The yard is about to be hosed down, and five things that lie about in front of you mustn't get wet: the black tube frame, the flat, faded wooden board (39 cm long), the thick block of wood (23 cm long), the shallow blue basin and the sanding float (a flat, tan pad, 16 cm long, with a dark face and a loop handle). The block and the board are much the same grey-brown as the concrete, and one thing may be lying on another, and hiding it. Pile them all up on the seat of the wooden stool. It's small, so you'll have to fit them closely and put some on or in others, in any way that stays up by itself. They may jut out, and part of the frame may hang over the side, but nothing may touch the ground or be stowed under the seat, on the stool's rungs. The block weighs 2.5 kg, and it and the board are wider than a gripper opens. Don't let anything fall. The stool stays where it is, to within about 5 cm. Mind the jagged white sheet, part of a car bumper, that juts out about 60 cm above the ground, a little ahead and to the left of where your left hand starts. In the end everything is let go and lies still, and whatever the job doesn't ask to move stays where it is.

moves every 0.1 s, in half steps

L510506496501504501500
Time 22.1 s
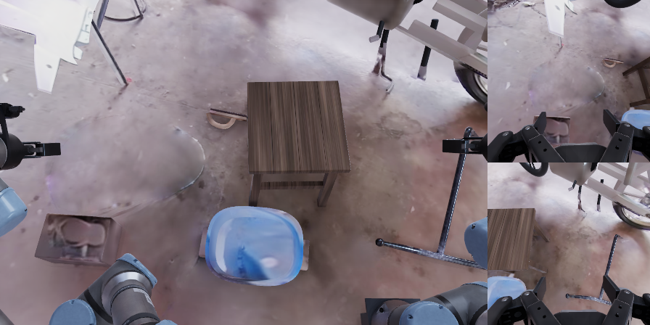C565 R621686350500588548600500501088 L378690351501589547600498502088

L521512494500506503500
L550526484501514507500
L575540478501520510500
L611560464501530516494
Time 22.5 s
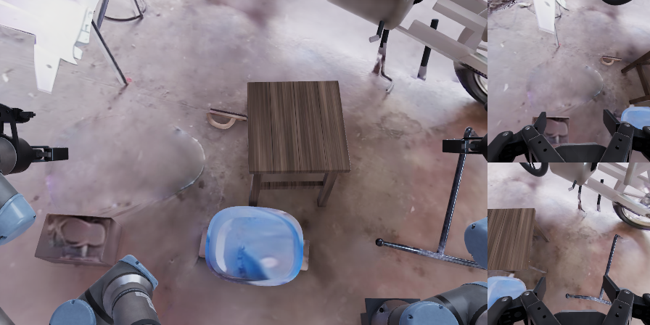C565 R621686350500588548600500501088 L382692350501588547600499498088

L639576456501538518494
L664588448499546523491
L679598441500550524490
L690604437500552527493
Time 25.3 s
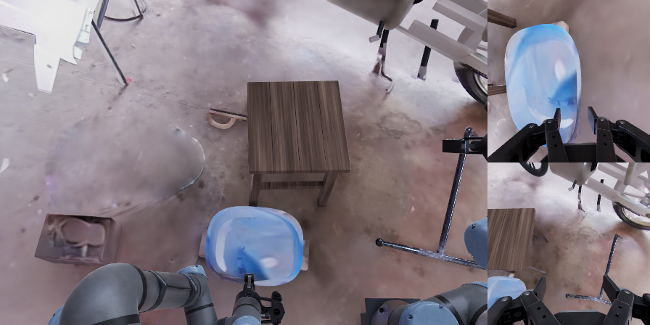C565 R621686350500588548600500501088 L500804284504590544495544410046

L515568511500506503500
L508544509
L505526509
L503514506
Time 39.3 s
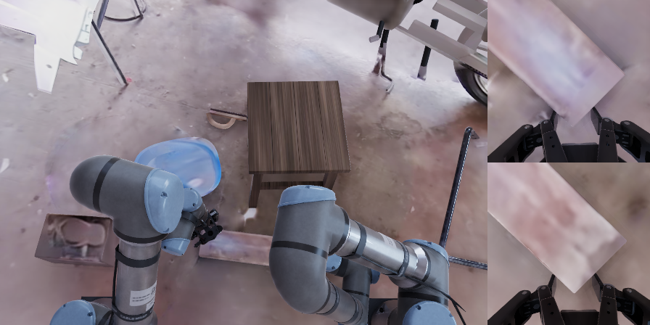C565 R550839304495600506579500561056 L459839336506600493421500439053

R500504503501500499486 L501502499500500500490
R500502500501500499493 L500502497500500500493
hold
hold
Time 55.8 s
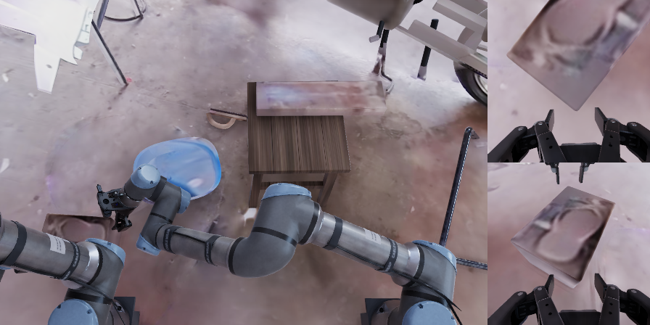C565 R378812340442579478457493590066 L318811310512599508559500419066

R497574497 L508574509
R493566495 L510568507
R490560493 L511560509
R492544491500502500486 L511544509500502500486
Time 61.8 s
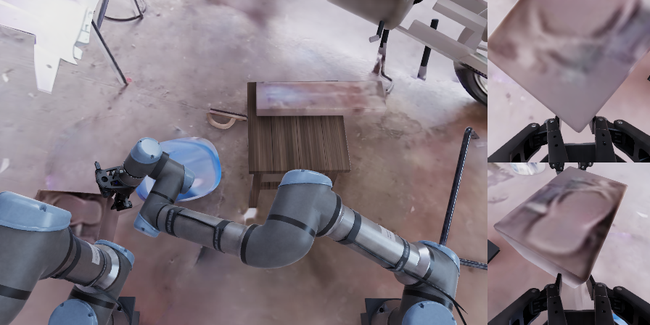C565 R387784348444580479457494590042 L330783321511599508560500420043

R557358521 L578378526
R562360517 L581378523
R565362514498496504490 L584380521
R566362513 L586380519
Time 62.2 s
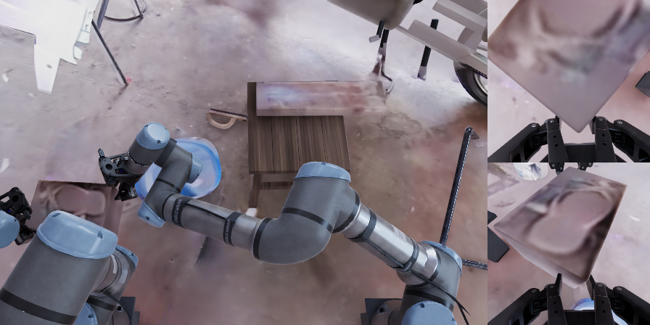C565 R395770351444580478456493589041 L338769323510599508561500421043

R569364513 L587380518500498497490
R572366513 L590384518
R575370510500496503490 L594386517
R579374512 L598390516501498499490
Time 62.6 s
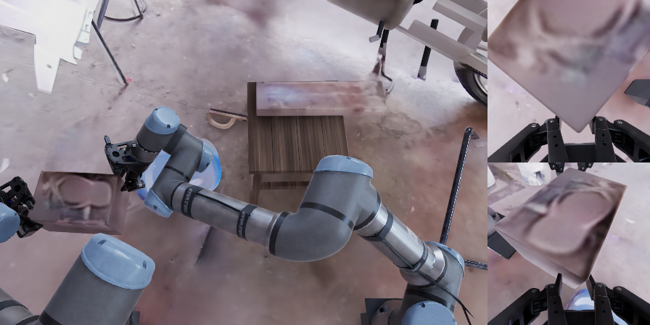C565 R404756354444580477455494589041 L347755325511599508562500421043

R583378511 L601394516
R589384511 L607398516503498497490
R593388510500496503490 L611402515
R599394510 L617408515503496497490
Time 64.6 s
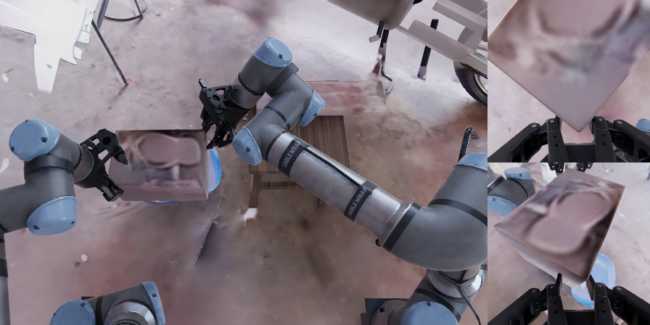C565 R472716368445580475451494587041 L417715336511599508566499425042

R595478530 L610482534
R578480523 L595484530
R567482520 L581486526
R550484513 L563488521504498499490
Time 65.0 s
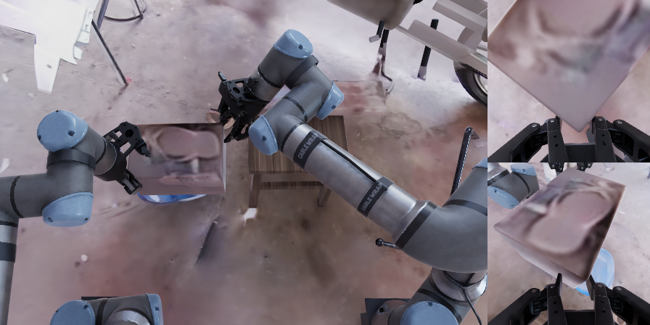C565 R482715372446580475450493586041 L427714339511599508566499425042

R538484509 L552490518
R522486504 L536490513
R513488499 L524492511
R504488496 L515492508
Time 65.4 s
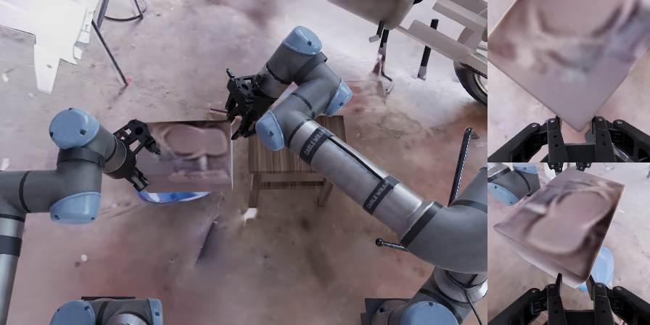C565 R487714374446580475450493586041 L432714341510599509567500425042

R499488493 L511492506
R496488493 L508492506
R496488493 L505492506
R493490493 L505492506
R493490493 L505492506
R493490493 L505492506
R493490493 L505492506
R493490493 L505492506
R493490493 L505492506
R493490493 L505492506
R493490493 L505492506
R499490493 L511492509
R503490494 L518492511
R517490498 L530492515
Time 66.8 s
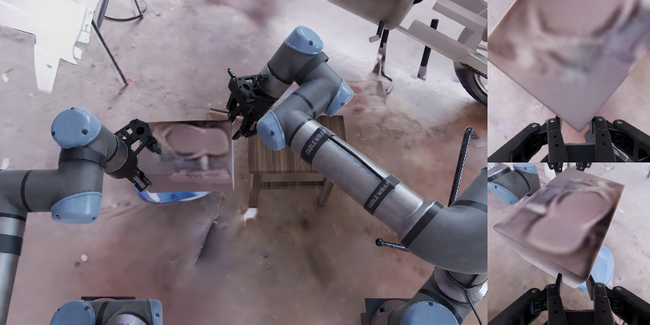C565 R487714374446580475450493586041 L433714341510599509567500425042

R530490503 L542492519
R546492509 L558494525503502497490
R560492512 L574494530
R577494519 L590494536
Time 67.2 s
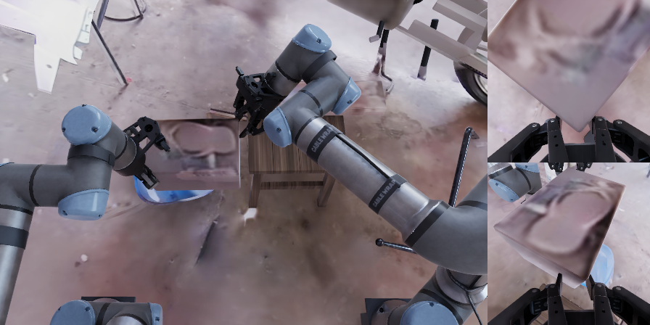C565 R493714375446580475450493586040 L438714343511599509566500425041

R591494522498502504490 L604494540501502499490
R606496527 L620494545
R619496532 L631496548
R627496535 L639496551501504499490
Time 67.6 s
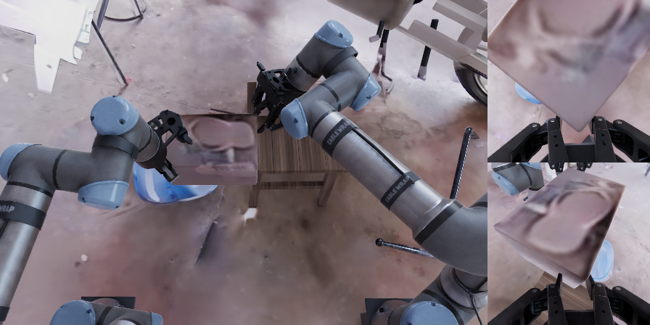C565 R506715379445580475451493587040 L450714347510599508566499425041

R633498535 L645496551
R633498535500502503490 L646498553
R633498535 L646498553
R626502534500502503490 L638502550
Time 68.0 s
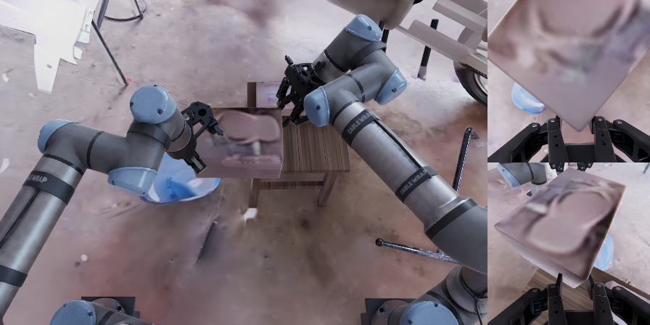C565 R522716384445580475451494587040 L467715353510599508565499424041

R619506532 L632504547501502499490
R604510527498502504490 L617508542
R592514524 L606512538
R574516519 L586514532503502497490
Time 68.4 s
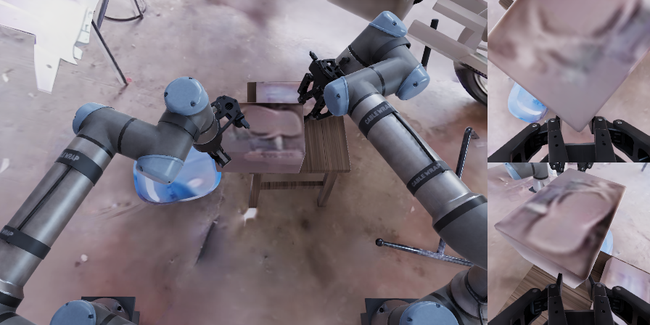C565 R535717388444579476452493587039 L479716357510599507564499423041

R560520515 L574516527
R542520510 L556516522
R528520507 L543514517
R515520502 L528514513
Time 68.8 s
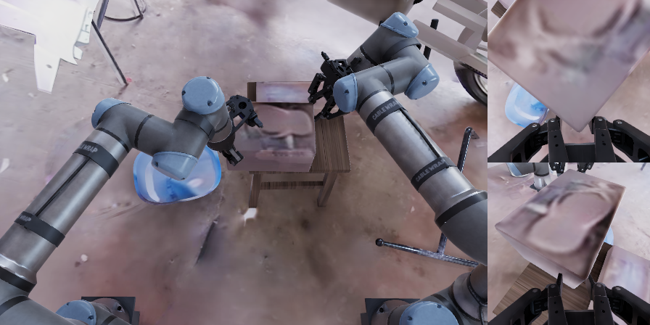C565 R543720390444579475452493588039 L487720359510599507564499423041

R507520499 L519516509
R501518499 L512514508
R499516499 L508512506
R499512499 L507510505
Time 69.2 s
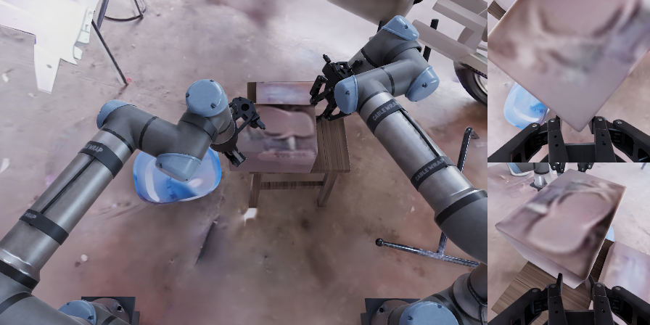C565 R544723390444579475452494588039 L488722360510599507564499423041

R499510499 L504506504
R499506499499502501527 L503502503501500499525
R499502499500502500527 L503500503501500499525
R501500501500502500527 L500498500501500499525
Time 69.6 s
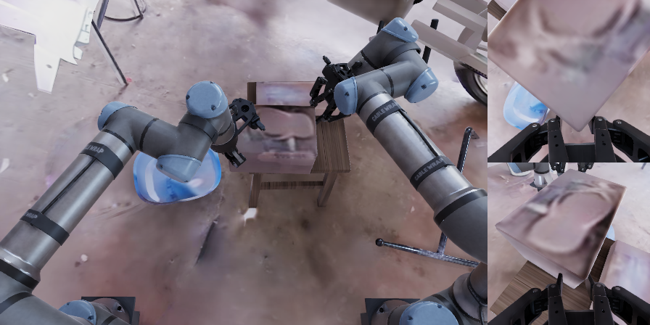C565 R544724390444579475452494588039 L488723360510599508564499423042

R504498504500500500527 L497498497501500499525
R507496505500500500526 L495496494501500499522
R511496506500500500509 L489494491500500500507
R511498506 L492492494
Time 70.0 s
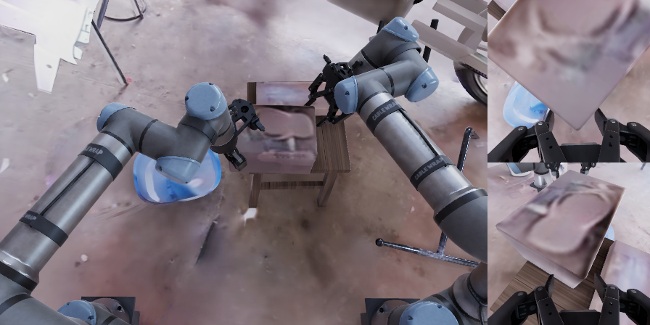C565 R544724391443579475452494588066 L488723360511599508564499423066

R508498503 L493494495
R506500503 L494496497
R504500502 L496496498
L499496499
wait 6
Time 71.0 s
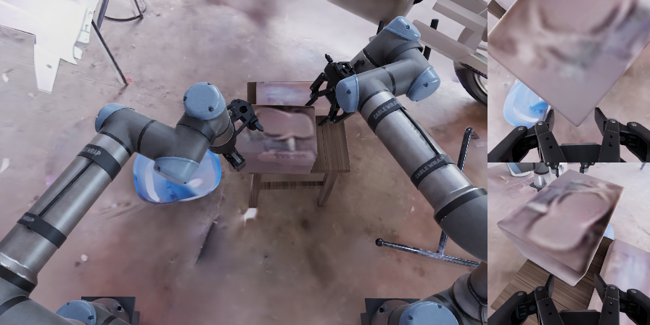C565 R545724391443579475453494588066 L487723359511599508564499423066

hold
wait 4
R504492502 L497492500
R511484503 L497482500
R531466510501498499500 L486470499503502500500
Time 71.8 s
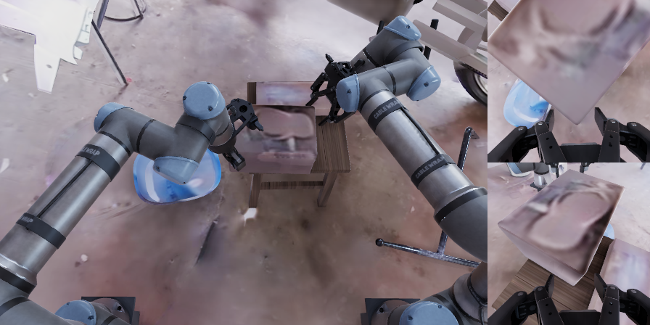C565 R546723391443579475453494588066 L487722359511599508564499423066

R550450513 L473460500503504500500
R586434516507494493500 L442458505504508499500
R615424519509492489500 L415462508504512499500
R652420518513486482500 L378482515506518497500
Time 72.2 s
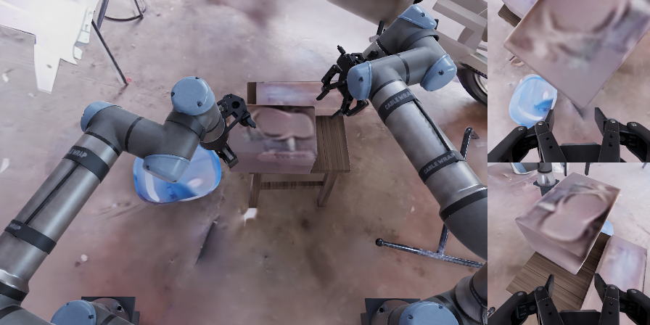C565 R555716393446580475451493587066 L481717359512599509561500421066

R680420516517482477500 L346504519507522496500
R703422511521478473500 L321526524510526496500
R719426508523474468500 L303542528510530496500
R725436502524474467500 L302558535512530495500
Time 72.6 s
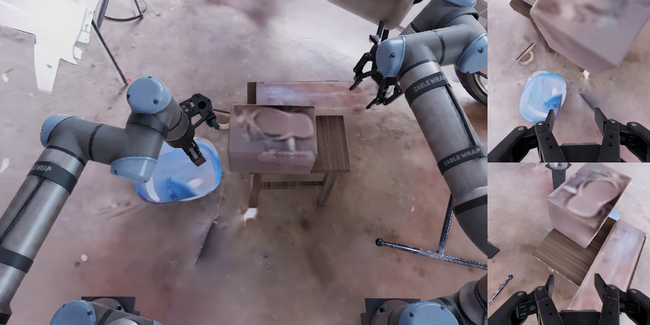C565 R578707395457588478443492582066 L461718362514598511553502415066

R727444498524472467500 L306568540512532495500
R716470484524472467500 L335586554512532495495
R705496469524472467500 L361598568512532495495
R685536447523474468500 L404620588512532495494
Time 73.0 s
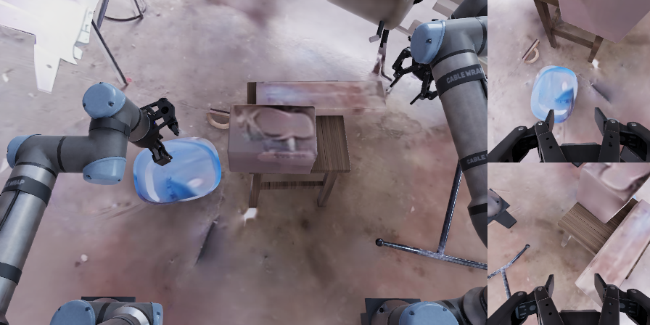C565 R604703394472594483433493574066 L440728369518597514541505409064

R670572428523474468500 L439638605512532495490
R654608410523476468495 L474656619512534495500
R642634397521476470495 L497666630512534495500
R635650387521476470494 L511674636512534495500
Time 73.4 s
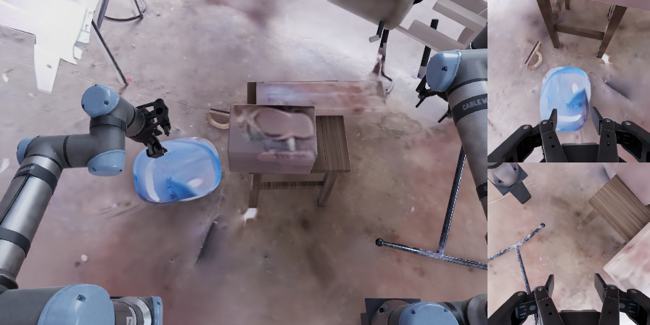C565 R623714384486598490425496566064 L436745383522596516529509405057

R630660381521476470490 L521678641512532495500
R627664378521476470500 L525680643512532495500
R627666378521476470500 L526680644513532496500
R626668377521476470500 L532680644513534496500
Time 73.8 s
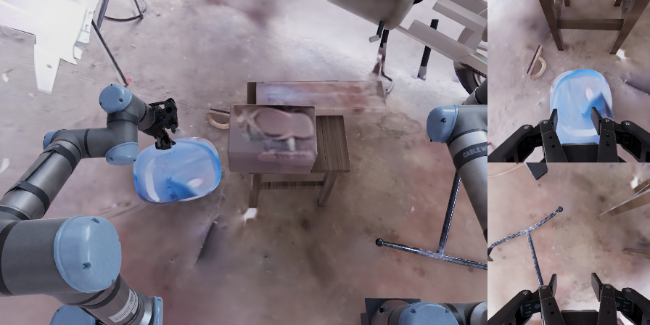C565 R637731372497600497419500559057 L438763398526595517518513402056

R626668377521476470500 L535678644513534496500
R623670379521476470500 L546670648512534495500
R622672382521476470500 L556662650512534495500
R615678394521476470500 L571648654512534495500
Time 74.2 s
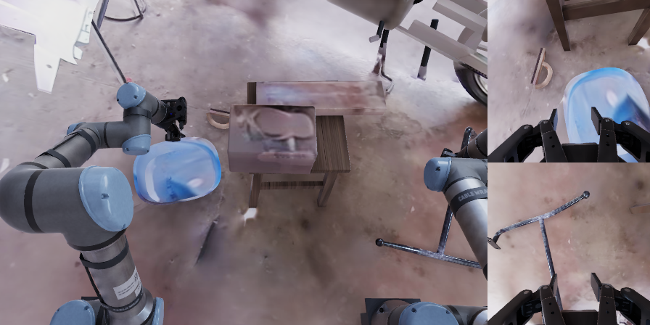C565 R653754356511599508413506550056 L443785418531593518503518402056

R610684404521476470500 L585638658512534495500
R600694422521476470500 L599626661512532495500
R590704436521476470500 L609618663512532495500
R581706452520476471500 L612616658512532495495
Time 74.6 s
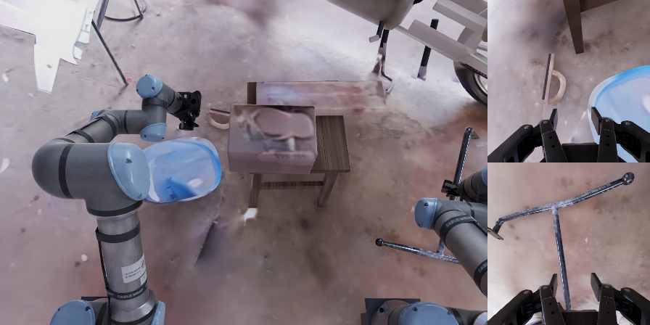C565 R665775348521596517410512543056 L452799435534592519491523403056

R575708464518478472500 L613614649512530495495
R568696476517482477500 L605616629509526495494
R563686486514484479500 L597616612507522496490
R553658495511488485500 L581608583504516499500
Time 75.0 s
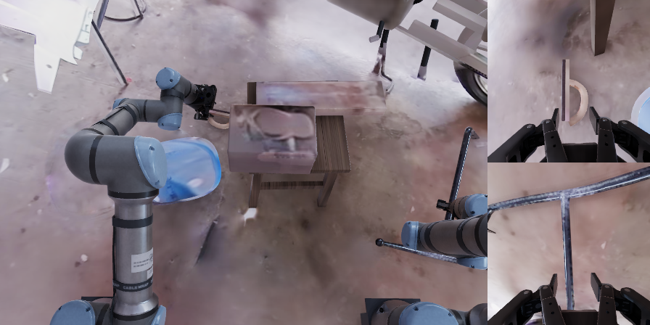C565 R674802345530592527408519535056 L467813454539590518480528406051

R544634503507492490500 L567600561501510499500
R532600506505494493500 L548580537501506499500
R525574510 L534564523
R515546508 L521544511
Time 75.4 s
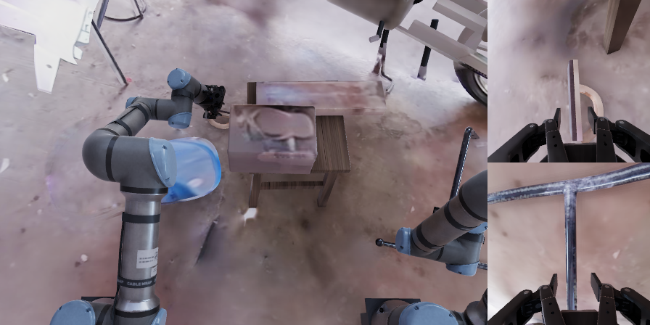C565 R679815345532590530408522533056 L473823460540590518477529407046

R510528505 L513528505
R506514503 L507518502
R503508503 L504512499
R501504501 L501510499
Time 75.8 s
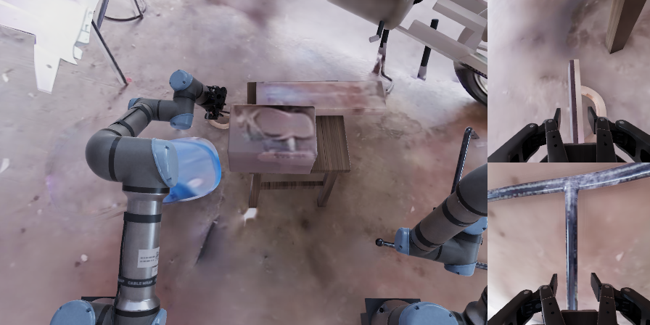C565 R680818346532590530408522533056 L474825461540590518477529407046

L501508499
L501506499
L501506499
L501506499
L501506499
L500506497
L500504497
hold
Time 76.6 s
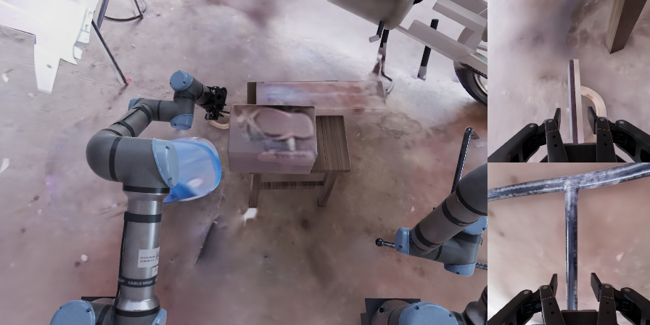C565 R680818346532590530408522533056 L474825461540590518477529407046

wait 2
R501506501 L501506499
R504510504 L501510499
R510524507 L506522500
R514536512 L511532500500498500500
R516544515 L514538503
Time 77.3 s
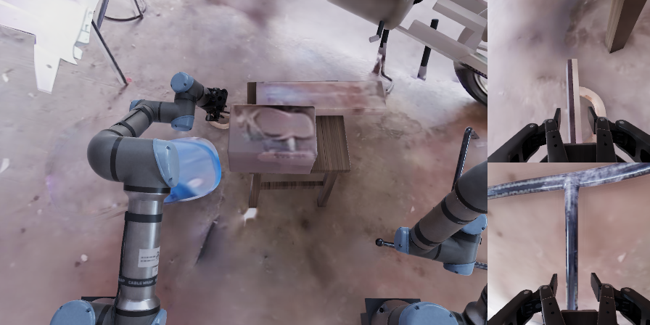C565 R681820347532590530408522533056 L475828460540590518477529407046

R518550516 L517540506
R516546515500502500460 L515538508500498500460
R515540513500502500460 L514534506500498500460
R511528509500502500460 L508524506500498500460
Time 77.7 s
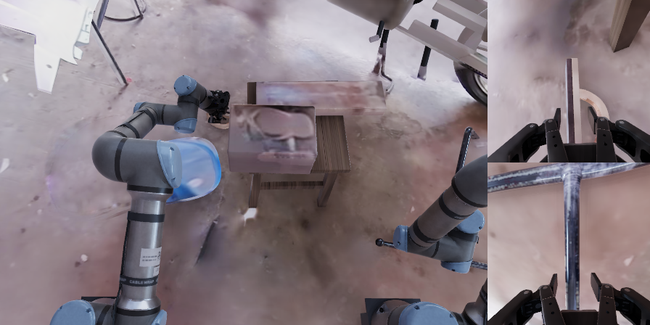C565 R683826349532590530408522533050 L477833461540590518477529407040

R507518505 L506514503
R503510503500500500460 L503508503501500501466
R501506501500500500471 L501504501500500503480
R499496499499500501477 L500498500500500503480
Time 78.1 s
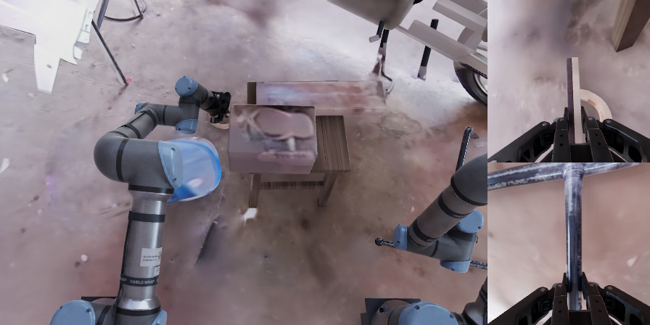C565 R683827349533589531408522534023 L478833461540590519478529407020

R497490497499500501477 L500494500499500501480
R499474499499500501477 L499478499
R499460499 L499464499
R500448500 L499450501
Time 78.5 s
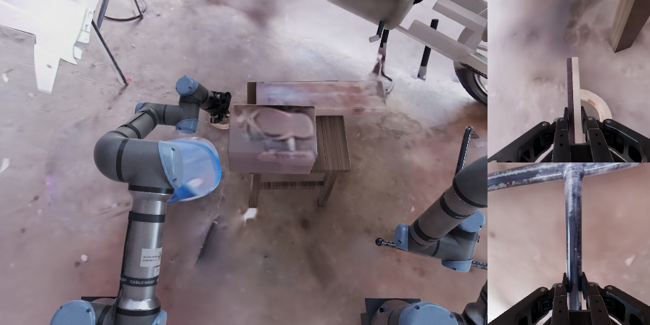C565 R683825349532590530408522534023 L478833461540590518478528407020

R500442500 L498438504
R500448500 L498442504
R501454501 L498450504
R501468501 L500464503
